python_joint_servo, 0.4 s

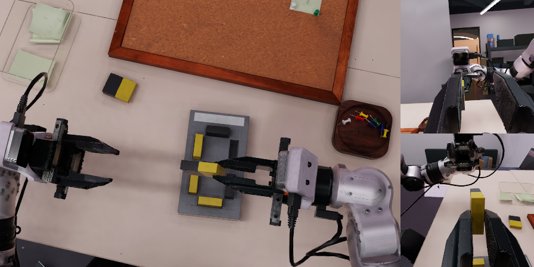R joints -39 -47 14 -3 48 18 73, 257 -39 202, -7 100 -6, 100 7 0, 11. L joints -18 25 14 -6 -52 15 -86, 227 94 241, 1 -89 46, -100 -4 -5, 28. Camera 143 -37 844, 23 5 -97, 23 -97 0
right.servo_j([-0.675, -0.818, 0.237, -0.056, 0.845, 0.316, 1.272])
right.gripper.move(0.011)
left.servo_j([-0.319, 0.434, 0.243, -0.101, -0.902, 0.267, -1.494])
left.gripper.move(0.028)

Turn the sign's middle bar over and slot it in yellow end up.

right.servo_j([-0.861, -0.932, 0.405, -0.111, 0.708, 0.465, 1.213])
right.gripper.move(0.000)
left.servo_j([-0.298, 0.501, 0.190, -0.095, -0.968, 0.207, -1.452])
